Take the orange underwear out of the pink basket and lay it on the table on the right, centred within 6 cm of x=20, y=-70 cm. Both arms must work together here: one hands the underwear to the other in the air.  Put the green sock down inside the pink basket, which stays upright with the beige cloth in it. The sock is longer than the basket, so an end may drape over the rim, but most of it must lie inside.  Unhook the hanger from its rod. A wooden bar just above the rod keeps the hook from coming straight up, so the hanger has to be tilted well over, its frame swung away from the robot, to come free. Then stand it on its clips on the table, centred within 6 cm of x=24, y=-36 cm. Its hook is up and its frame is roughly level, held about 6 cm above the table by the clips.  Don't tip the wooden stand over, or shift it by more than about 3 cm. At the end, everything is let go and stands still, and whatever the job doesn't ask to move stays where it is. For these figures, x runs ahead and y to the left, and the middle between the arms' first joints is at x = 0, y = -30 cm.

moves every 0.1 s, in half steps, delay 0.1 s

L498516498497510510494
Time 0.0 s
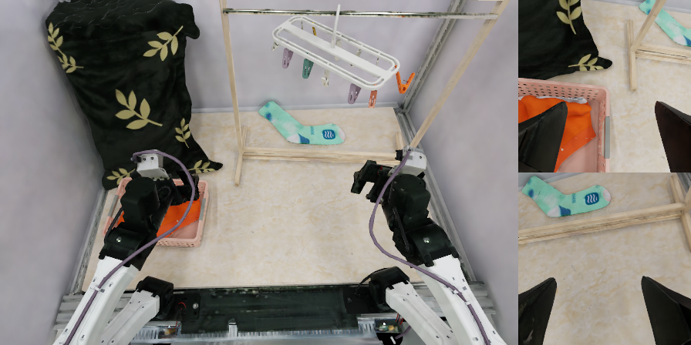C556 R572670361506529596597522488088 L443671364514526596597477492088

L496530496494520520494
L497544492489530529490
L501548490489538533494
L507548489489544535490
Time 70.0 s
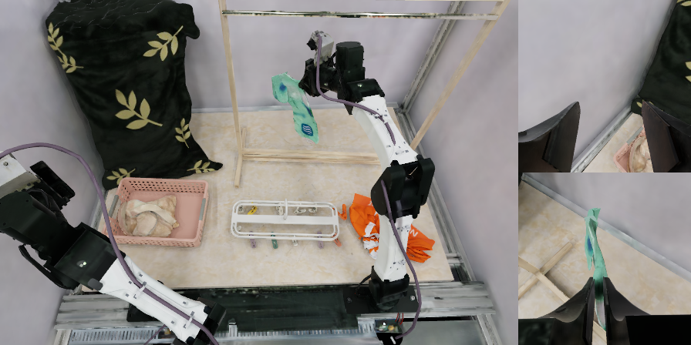C556 R529653435443533575580503560009 L382624330434501575575500566062

hold
hold
hold
hold
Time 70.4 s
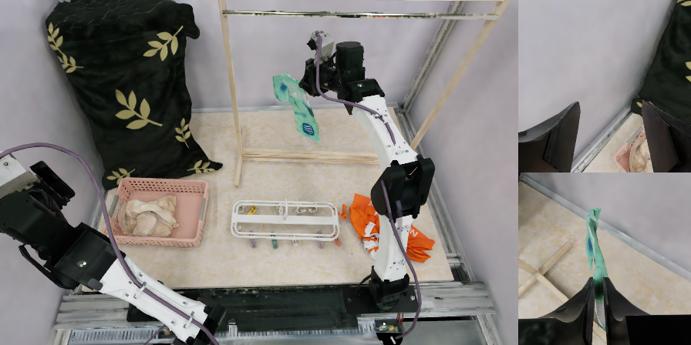C556 R529653435444533576581503559009 L382624330434501575575500566062

hold
hold
hold
R500496498
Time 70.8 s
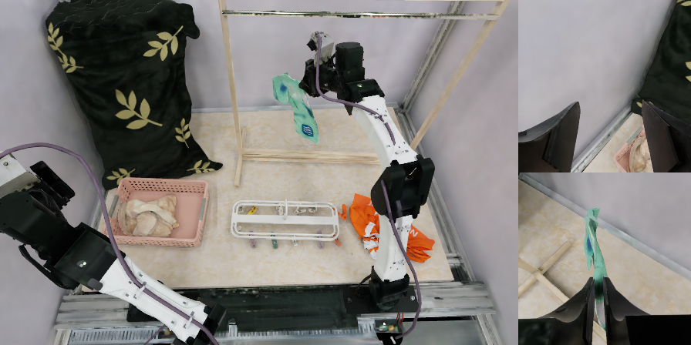C556 R529654435444534575581503559009 L382624330434501575575500566062

R500494498
R500494498
R500494498
R500494498
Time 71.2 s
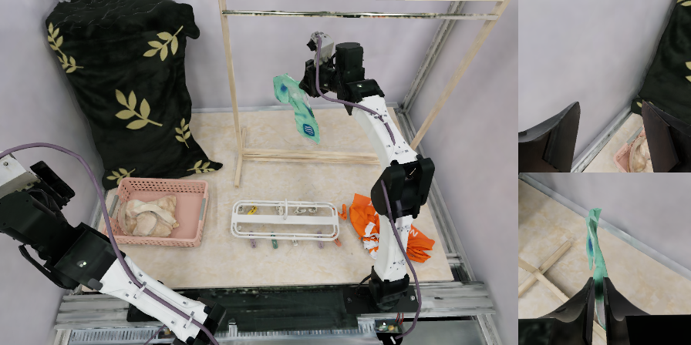C556 R529654435444534575581503559009 L382624330434501575575500566062

R500494498
R500494498
R500494498
R498494498
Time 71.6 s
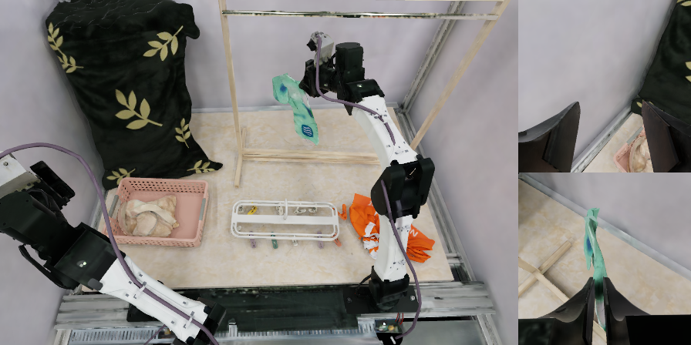C556 R529654435444534575581503559009 L382624330434501575575500566062

R498494498
R500494498
R500494498
R500494498
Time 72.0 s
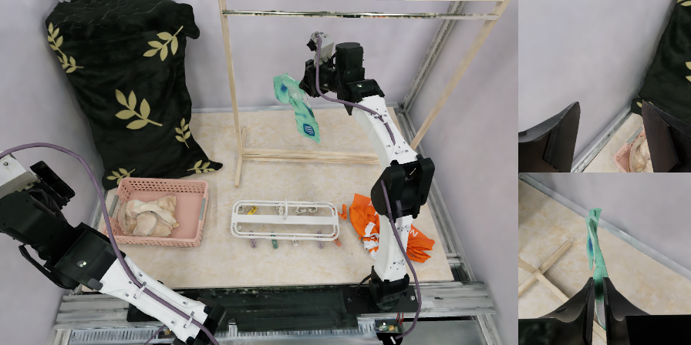C556 R529654435444534575581503559009 L382624330434501575575500566062

R498494498
R500494498
R500496498
R500496498
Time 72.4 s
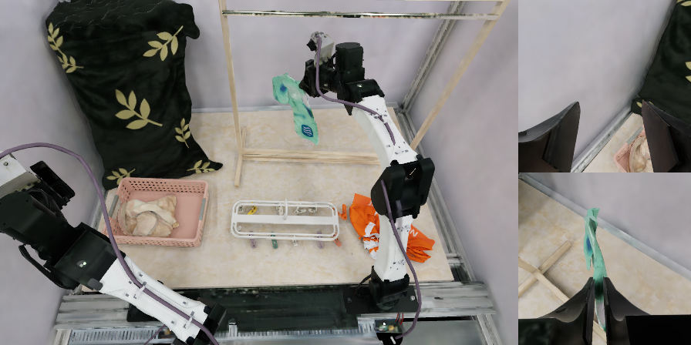C556 R529654435444534575581503559009 L382624330434501575575500566062

R500496498
R500496498
R500496498
hold
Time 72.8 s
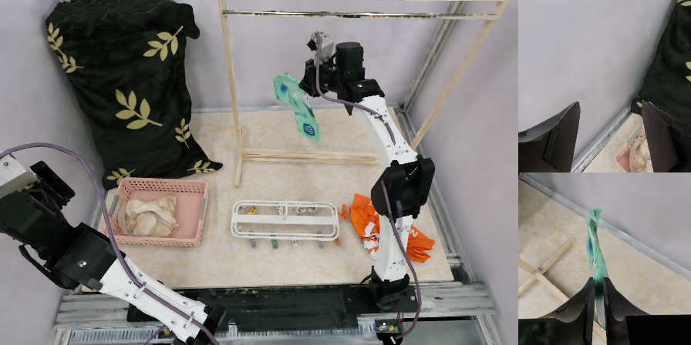C556 R529654435444534575581503559009 L382624330434501575575500566062

hold
hold
hold
hold
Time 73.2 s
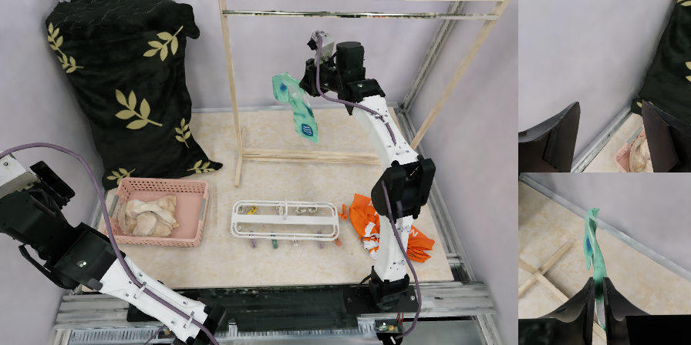C556 R529653435444533576581503559009 L382624330434501575575500566062

hold
hold
hold
hold
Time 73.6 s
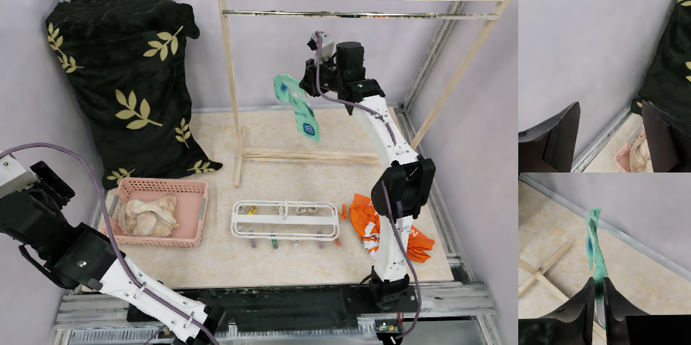C556 R529653435444533576581503559009 L382624330434501575575500566062

hold
hold
hold
hold
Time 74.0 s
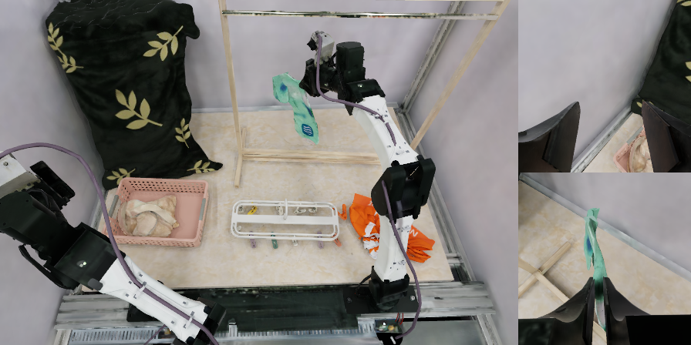C556 R529653435444533576581503559009 L382624330434501575575500566062

hold
hold
hold
hold
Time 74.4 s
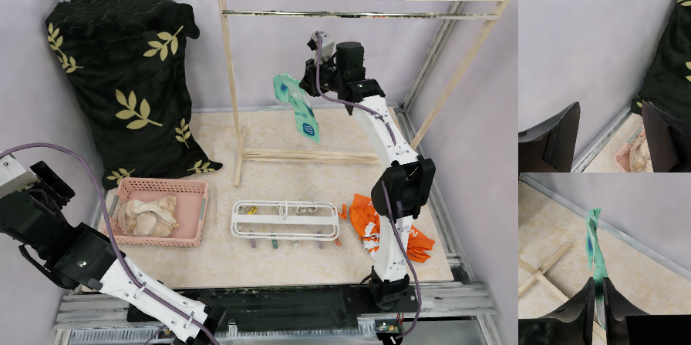C556 R529653435444533576581503559009 L382624330434501575575500566062

hold
hold
hold
hold
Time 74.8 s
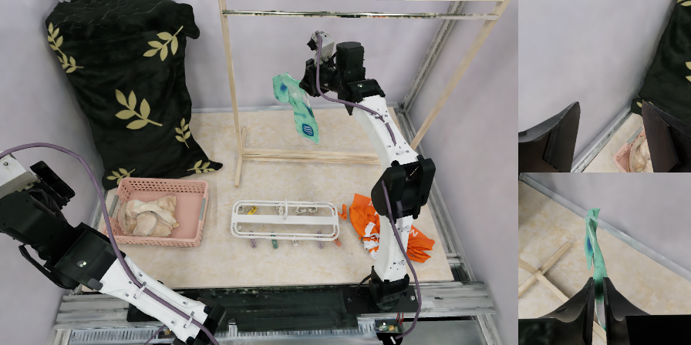C556 R529653435444533576581503559009 L382624330434501575575500566062

hold
hold
hold
hold
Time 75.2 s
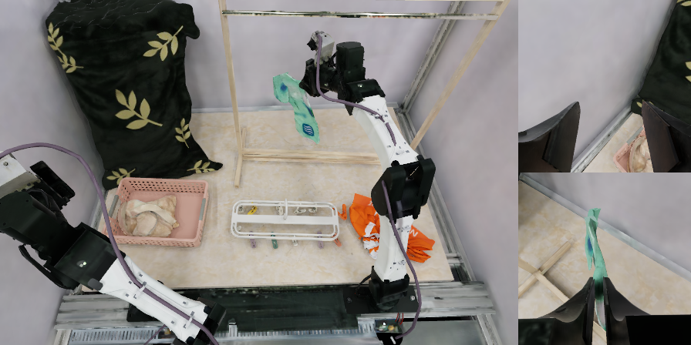C556 R529653435444533576581503559009 L382624330434501575575500566062

hold
hold
hold
hold
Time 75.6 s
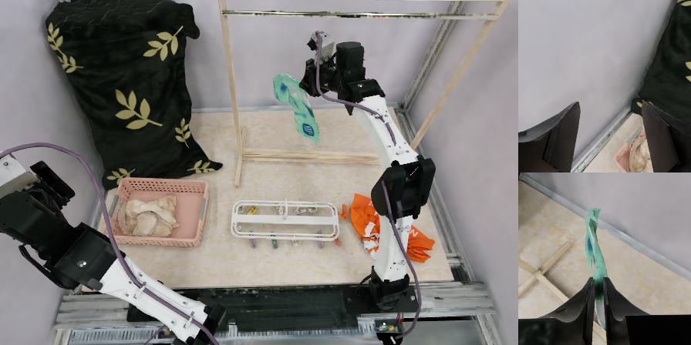C556 R529653435444533576581503559009 L382624330434501575575500566062

hold
hold
hold
hold
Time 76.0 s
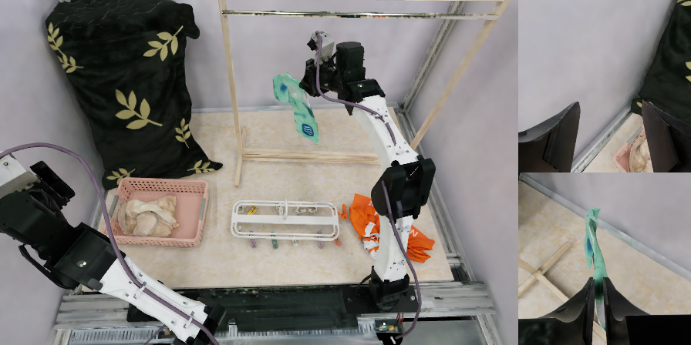C556 R529653435444533576581503559009 L382624330434501575575500566062

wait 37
R494492473502494500492
R487484445504488502492
R479474418506484504492
R478448424513484507492
R469424421519480510492
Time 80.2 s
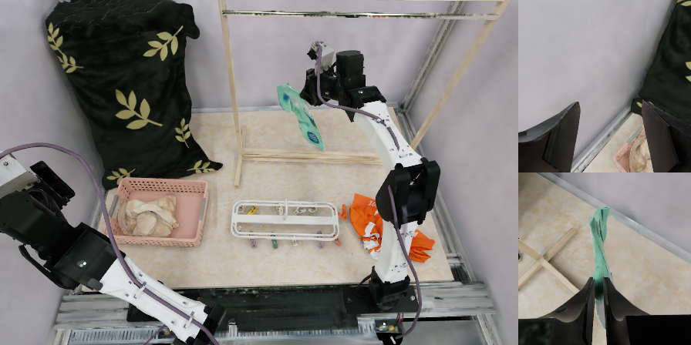C556 R529658428442538572579506560009 L382624330434501575575500566062

R465426421521478510492
R461444412515478509492
R466460427511480507492
R456462432511480507492
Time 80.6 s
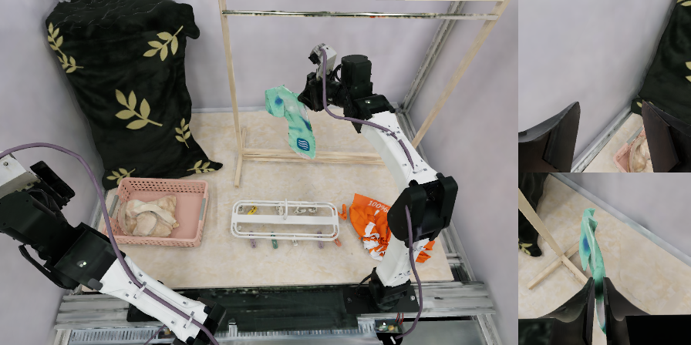C556 R525650414434531569573504568009 L382624330434501575575500566062

R448462433511482507492
R438470424509480507492
R447472437507484507492
R445468445507486507492
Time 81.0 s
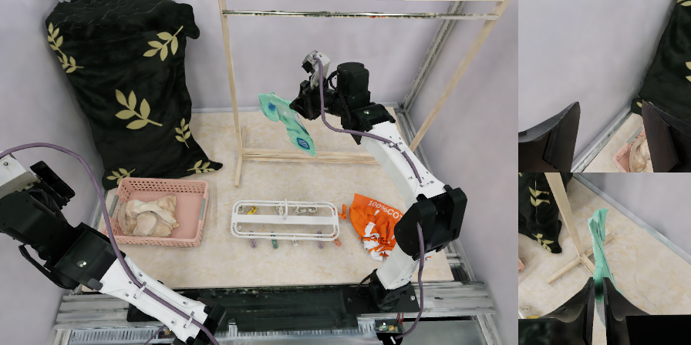C556 R518648405429528565568503573009 L382624330434501575575500566062

R440470451507488509492
R426478445505488508492
R438484454503490508492
R439480463503494508492
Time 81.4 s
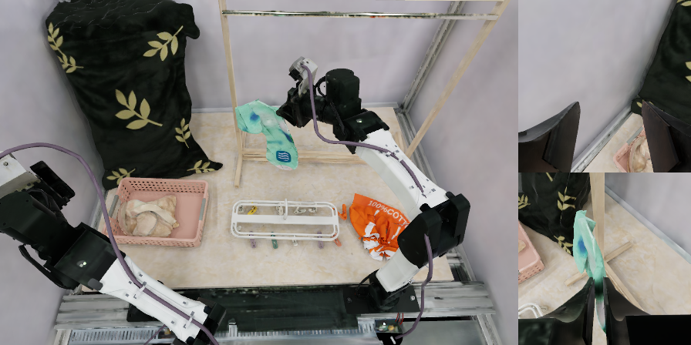C556 R508645397423525559561502579009 L382624330434501575575500566062

R436478470505496508492
R425480467505496508492
R434484472503496508492
R434488478503498508492
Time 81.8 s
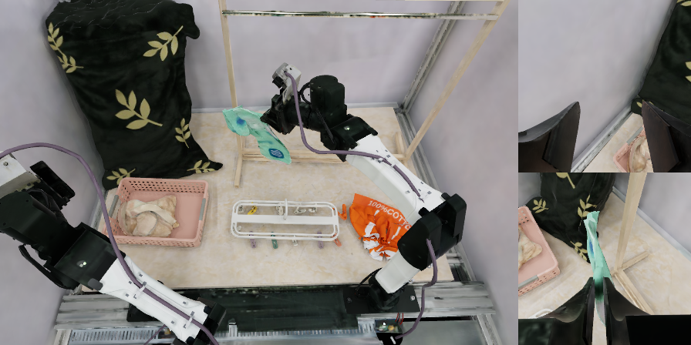C556 R496643389418521554555501583009 L382624330434501575575500566062

R431492486501500506492
R417496487501498506492
R424500491
R422494493501498506492
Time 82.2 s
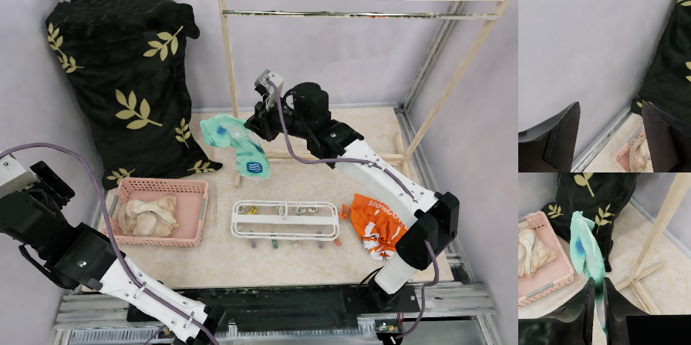C556 R485644384416521550552501585009 L382624330434501575575500566062

R424484495501500508492
R412474490505500510492
R425474489503498510492
R423482489503498510492
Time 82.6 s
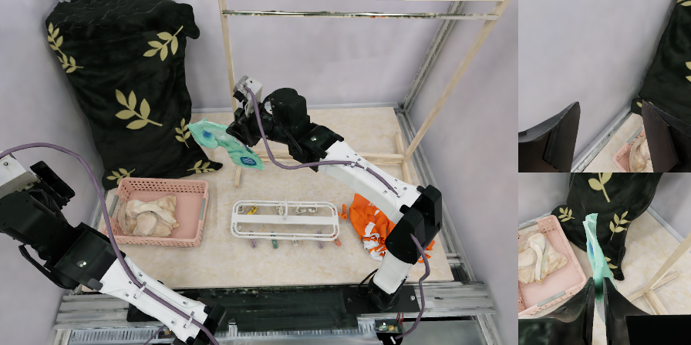C556 R473645380414520548549501587009 L382624330434501575575500566062

R422484491503500510492
R411480488503500510492
R423484489503498508492
R421484487501498508492
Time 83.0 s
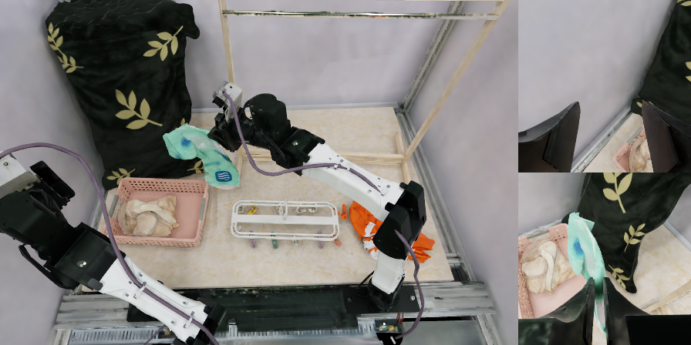C556 R461645377413518545546501589009 L382624330434501575575500566062

R423484489501498508492
R411482486501498510492
R425490486501498508492
R421502481500498504492
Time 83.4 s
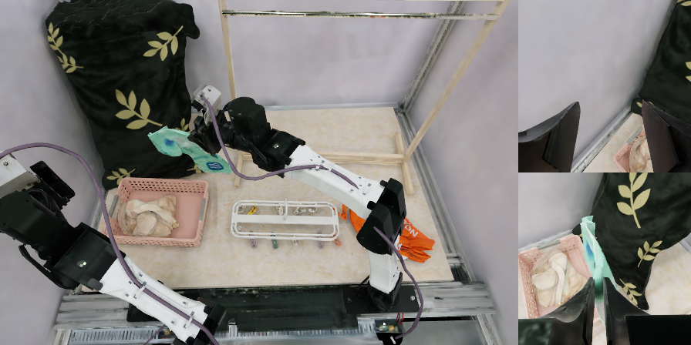C556 R452643375411515543544501590009 L382624330434501575575500566062

R421506485500498504492
R411502484500498504492
R431512484
R449546490493498493492
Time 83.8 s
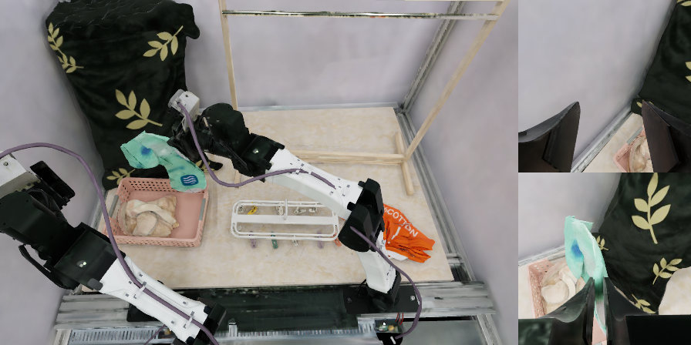C556 R439643371409512540541500591009 L382624330434501575575500566062

R466574495489498485492
R468588499488498481492
R474574500489500483492
R478580498489498483492
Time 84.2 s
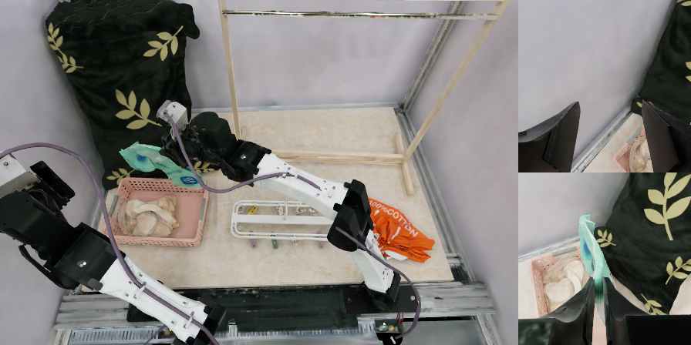C556 R433653370410519538539500592009 L382624330434501575575500566062

R483586490490498481492
R485600491488498477492
R485596493490498479492
R477612484488498477492
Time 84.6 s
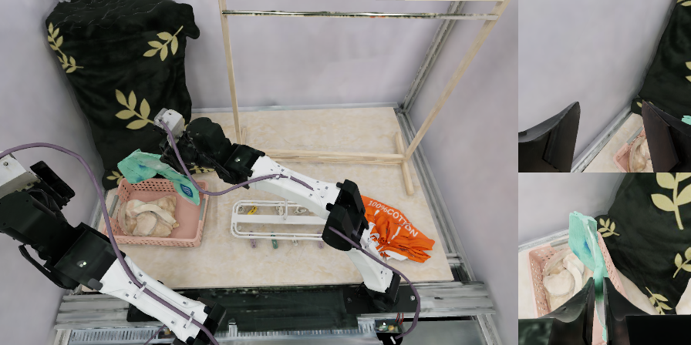C556 R432660369410525537538501592009 L382624330434501575575500566062

R470618477490498477492
R464622473490498477492
R470606475492498479492
R468604475492500481492
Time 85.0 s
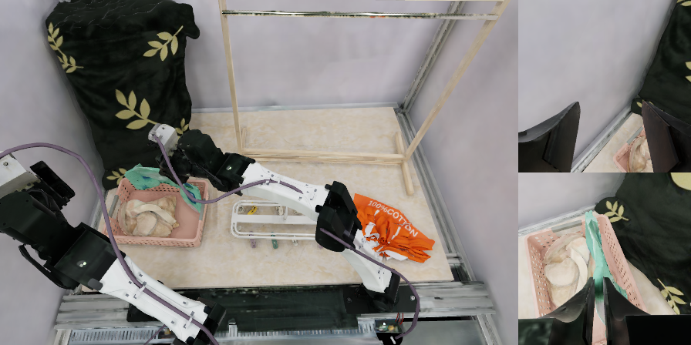C556 R428670366411532534536501593009 L382624330434501575575500566062

R466598475494500481492
R458598472493502483492
R464580475495502488492
R464576475495502490492
